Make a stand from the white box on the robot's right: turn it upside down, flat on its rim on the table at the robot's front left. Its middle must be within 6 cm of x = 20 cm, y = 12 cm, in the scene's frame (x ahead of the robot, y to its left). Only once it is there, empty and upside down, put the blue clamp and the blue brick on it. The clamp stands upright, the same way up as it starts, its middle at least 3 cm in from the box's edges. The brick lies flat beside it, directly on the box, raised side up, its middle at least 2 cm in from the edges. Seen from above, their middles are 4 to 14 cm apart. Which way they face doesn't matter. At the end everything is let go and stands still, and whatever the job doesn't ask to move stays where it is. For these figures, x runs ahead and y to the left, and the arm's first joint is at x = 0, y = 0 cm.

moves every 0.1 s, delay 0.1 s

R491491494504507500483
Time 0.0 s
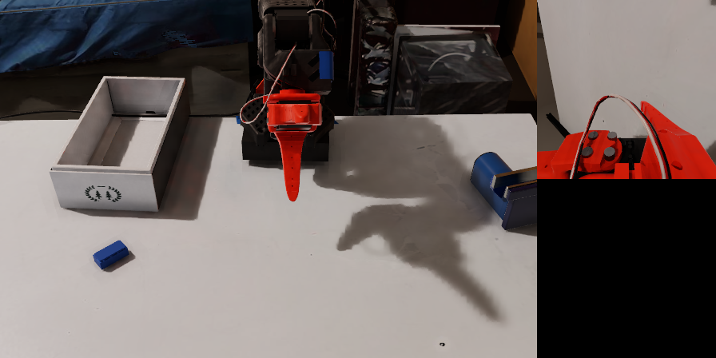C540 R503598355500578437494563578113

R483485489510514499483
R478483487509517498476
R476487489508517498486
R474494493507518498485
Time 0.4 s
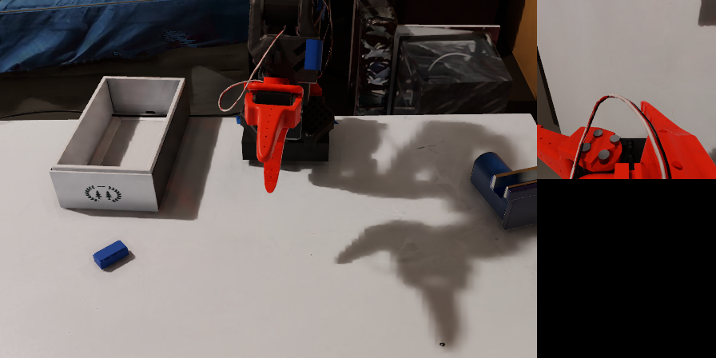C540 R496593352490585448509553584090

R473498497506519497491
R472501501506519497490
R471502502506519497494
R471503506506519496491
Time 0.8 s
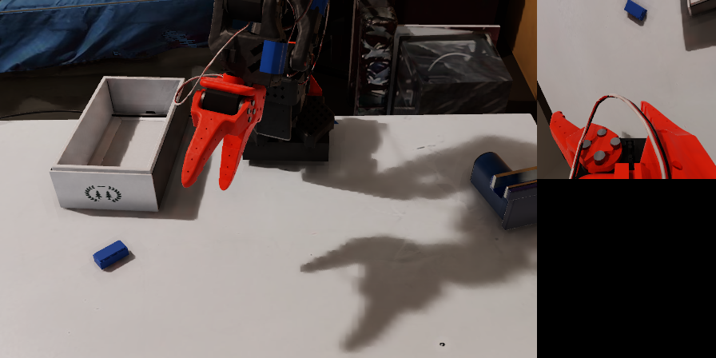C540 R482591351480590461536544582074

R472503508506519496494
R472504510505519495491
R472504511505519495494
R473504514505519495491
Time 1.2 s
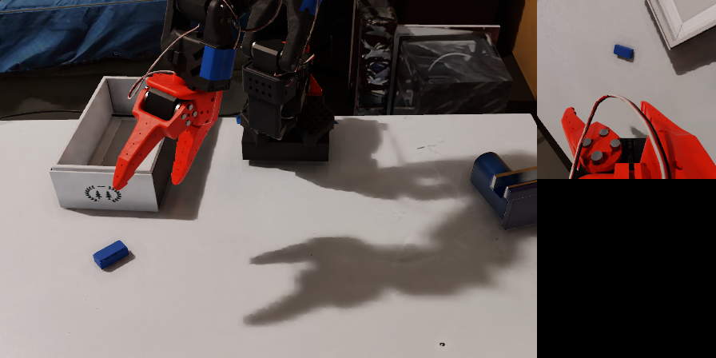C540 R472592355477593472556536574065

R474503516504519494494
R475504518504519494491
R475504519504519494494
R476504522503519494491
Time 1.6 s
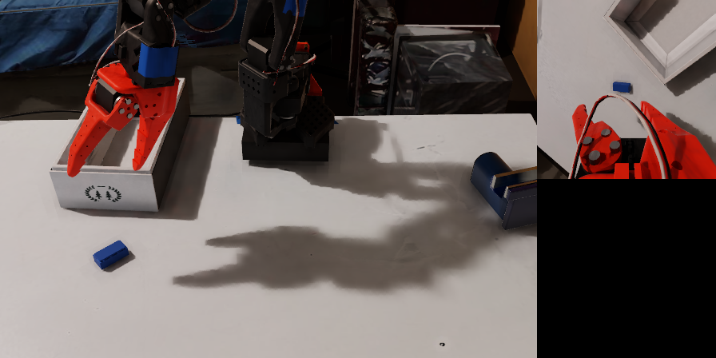C540 R460593362478596484576527559055

R477503523503520494494
R480504526503519493491
R480504527502519494494
R482504528502519493491
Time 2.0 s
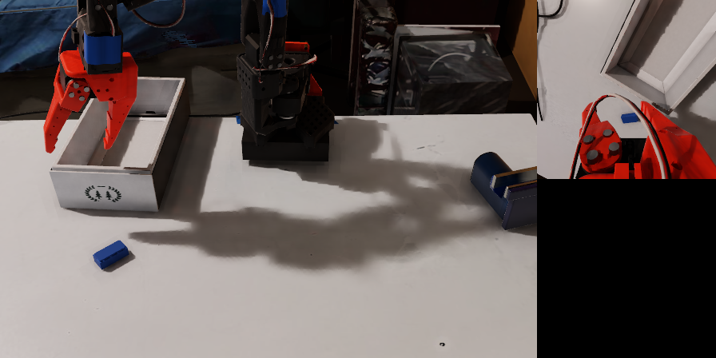C540 R451594373483598494591518537045

R484504529502519493494
R487504528501518494491
R490504525501515495494
R493503520500512495500
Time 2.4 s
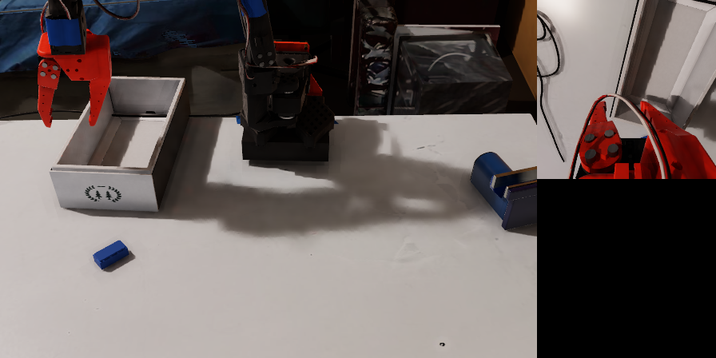C540 R444595386491600499599509511034

R496502511500507497500
R497503508500506498494
R498504510500507497494
R498503511500507497500
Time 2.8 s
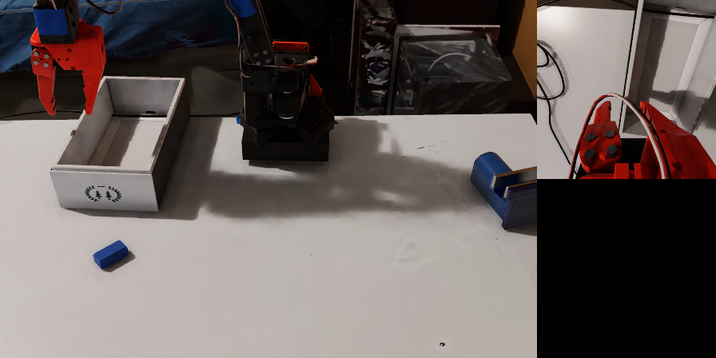C540 R442595390494600500600506504030

R499502508500506498500
R499503507500505498500
R499503507500505497500
R499503507500505497500
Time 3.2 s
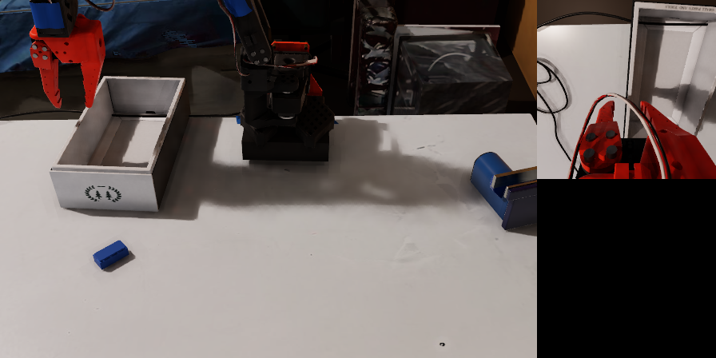C540 R442595395497600500600503496028

R498503506500505498500
R499503504500504498500
R500502501
R501502500
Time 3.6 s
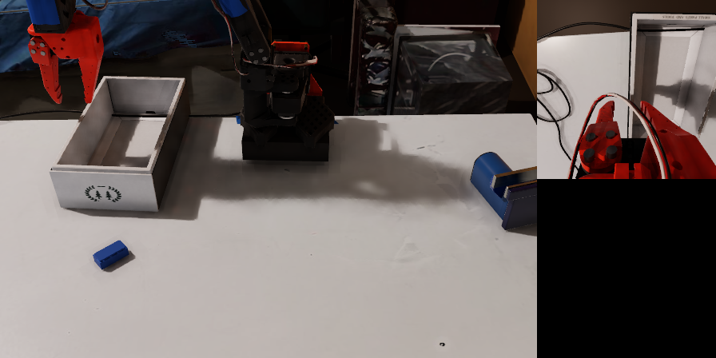C540 R441595396498600500600502493028

R501503500
R500503500
R500503499
R501502500
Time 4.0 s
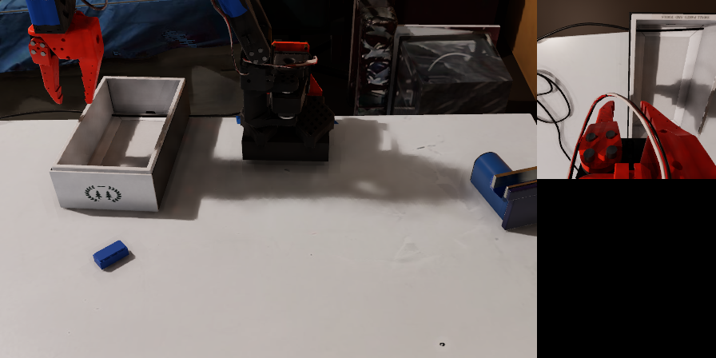C540 R441596396499600500600501492028

hold
hold
R500510500
R500518500
R502516500
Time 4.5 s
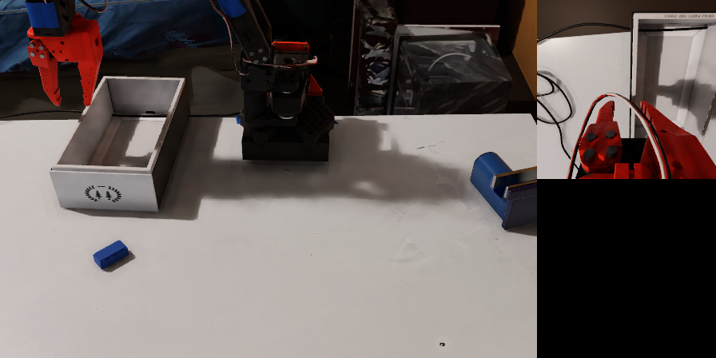C540 R441599396498600500600502492028

R502513500
R501513499
R502513499
R502510499
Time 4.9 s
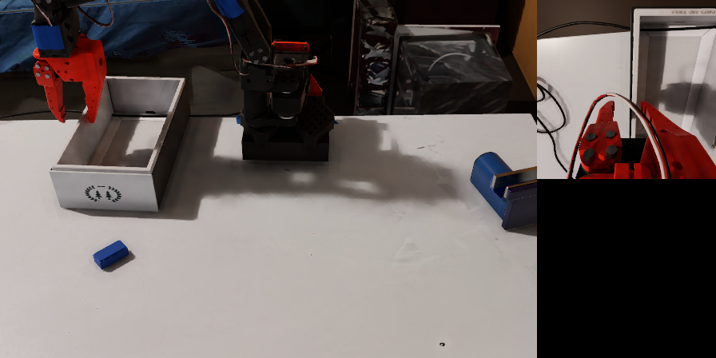C540 R441603397498600500600502491028

R502509499
R501509500
R501509500
R502508499
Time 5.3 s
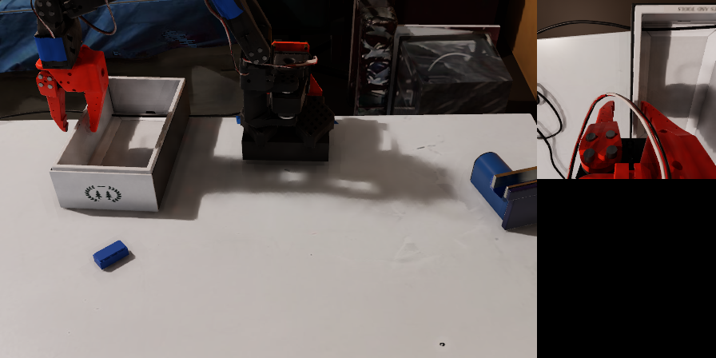C540 R441606397498600500600502491028

R502505499
R502503500
R501502500
R501502499
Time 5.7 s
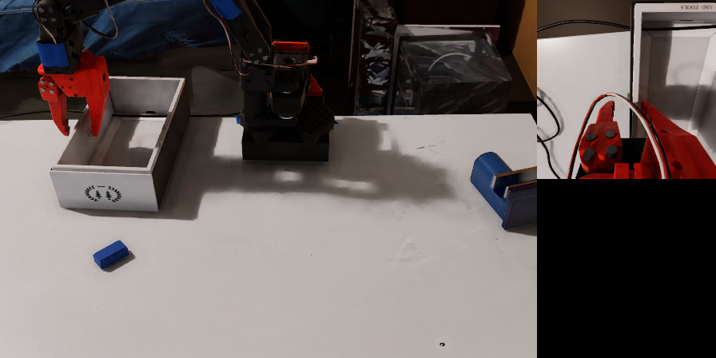C540 R441607397498600500600502491028

R501502499
hold
hold
hold
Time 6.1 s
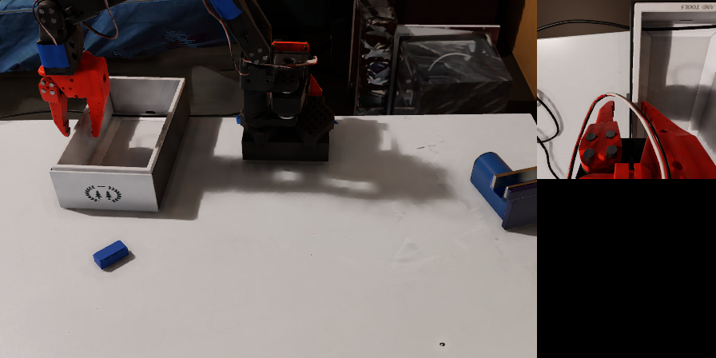C540 R441607397498600500600502491028

hold
hold
R497501500500499500484
R492500501500499500484
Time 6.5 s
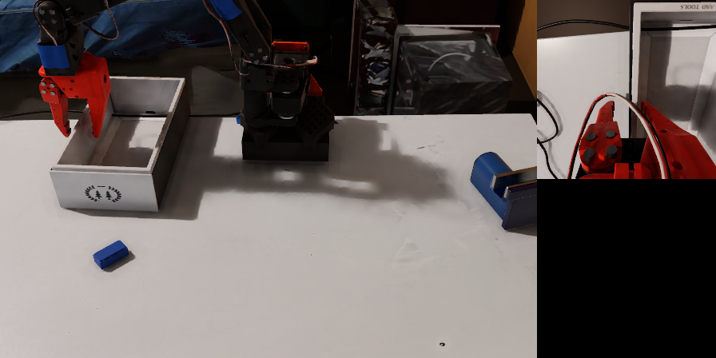C540 R441608396500600500600500491022

R493499501500500500477
R496497500500499501486
R499498500500499501493
R499498500500500501493
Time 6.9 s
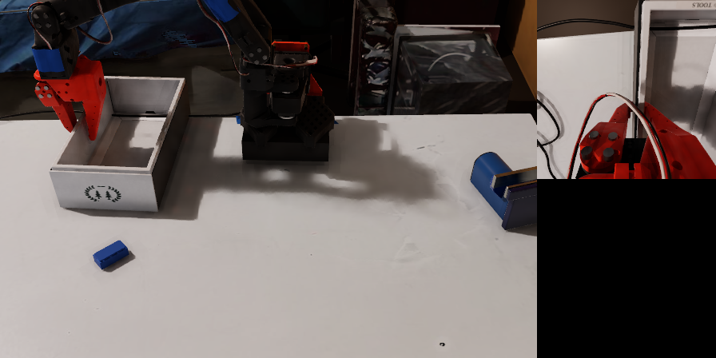C540 R440609397500600500600500491008

R499498500500499501493
R494486498
R490475496500497502493
R487474485500492508493
R489478472500487512493
R493485479500491509493
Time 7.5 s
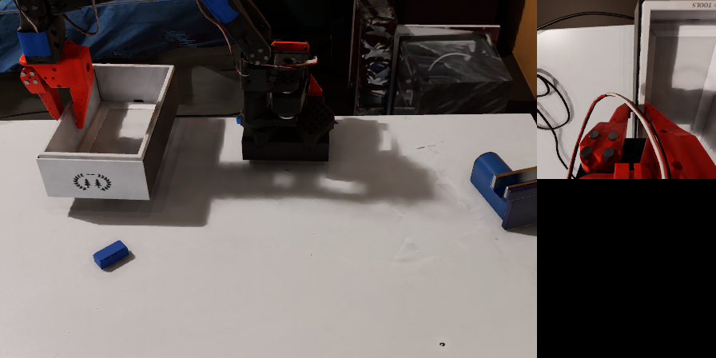C540 R436601391494600500600506500007

R495488480499491510493
R497488472499487511493
R499485465498484513493
R500486466498485513493
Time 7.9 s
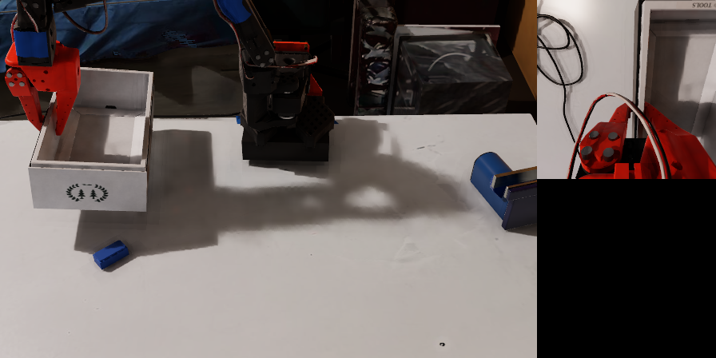C540 R435597382482598497598518512007

R503486465497485513493
R504486466496485513493
R506486466496484513493
R509488466496484512493
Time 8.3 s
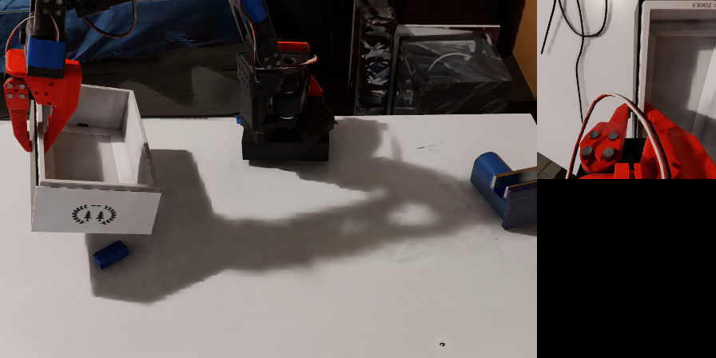C540 R436592368467594488589535530007

R505491479497490508493
R507492480497491508493
R510488472494487511493
R508491479496490508493
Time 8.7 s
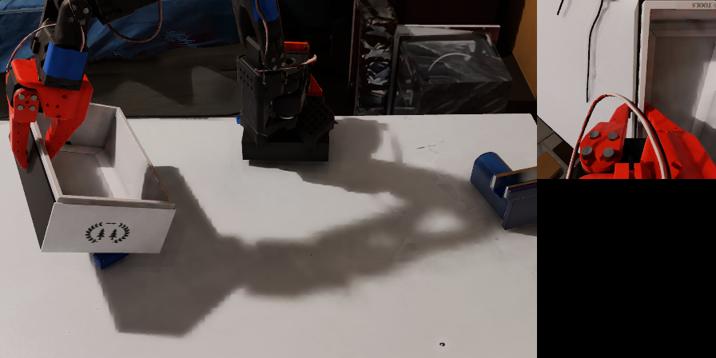C540 R440589356458587475576549543007

R509491481496491507493
R514489473494487510493
R511491479495490508493
R511492482495491508493
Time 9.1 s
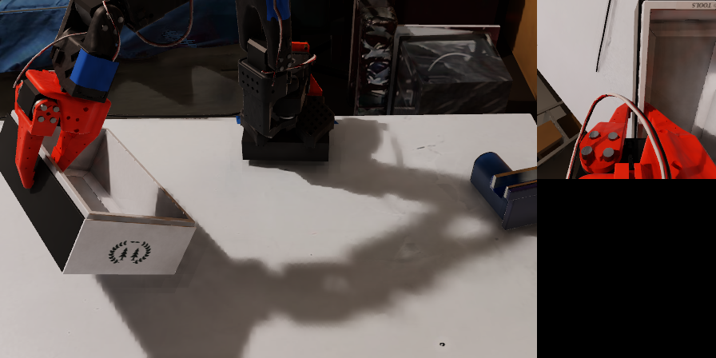C540 R444587348455583466567556549007

R517489474493487510493
R513490480495490507493
R513491483494491507493
R519489477491487509493
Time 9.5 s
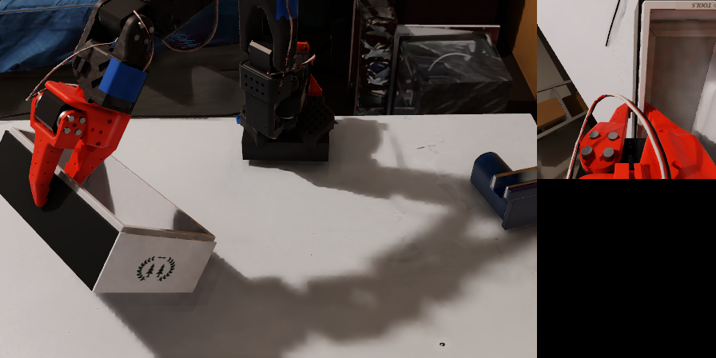C540 R449585340454576454555565552007

R516491482494490507493
R516492484494491506493
R522490479491487508493
R518491484493490507493
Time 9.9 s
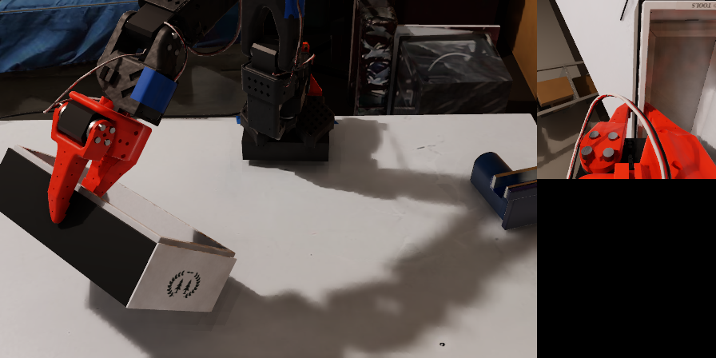C540 R457583332455567441542574553007

R518492486493491506493
R525491481490487507493
R520491485492490506493
R520493488492491505493
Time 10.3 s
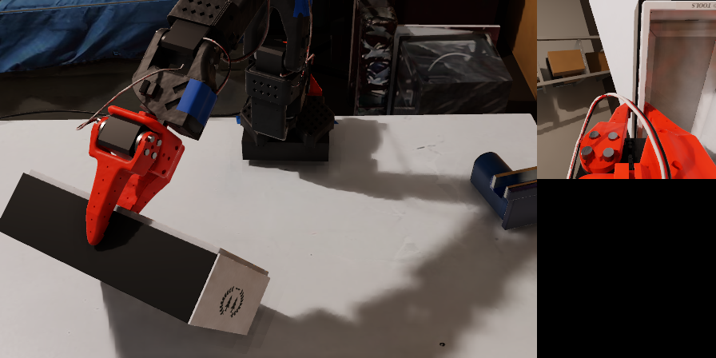C540 R466581325461558428528581551007

R527490484489488506493
R522492488492490505493
R521492491491491505493
R529492488488488505493
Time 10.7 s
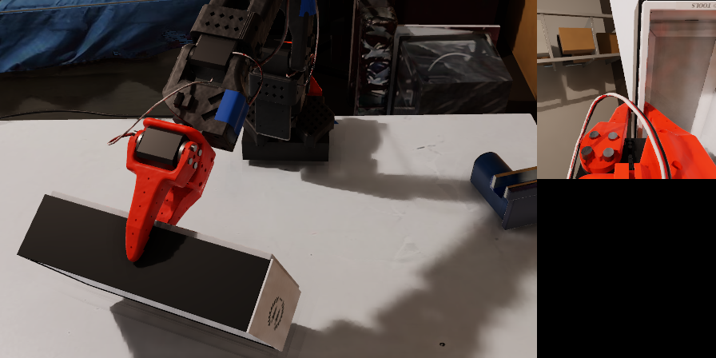C540 R475580320468547418517588544007

R523493490492490504493
R521494493491491503493
R531495491489488503493
R525497493493490503493
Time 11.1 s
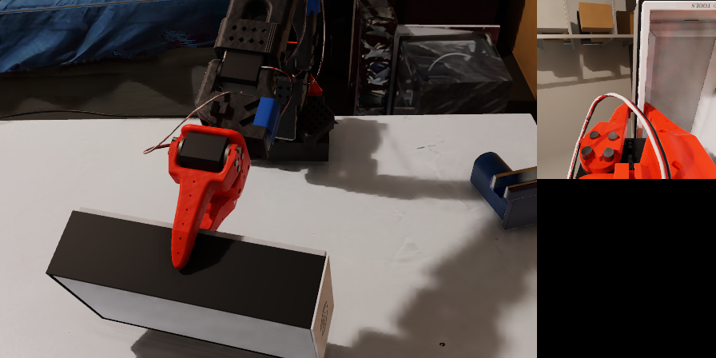C540 R484578317478536409509593535007

R523497495492491502493
R531496495488488502493
R525497496492491502493
R523498498492491501493
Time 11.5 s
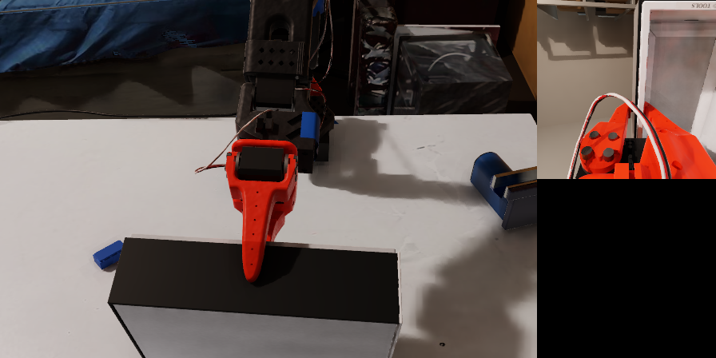C540 R496578314491525404502597525007

R532497498488488501493
R525497499492491501493
R524497501492491501493
R532497502489488500493
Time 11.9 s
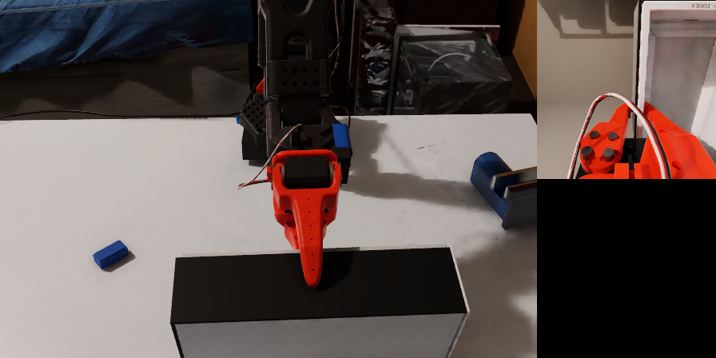C540 R506577314505512401500599512007

R525497502491491500493
R523498504491491499493
R532498506489488499493
R526497505492491499493
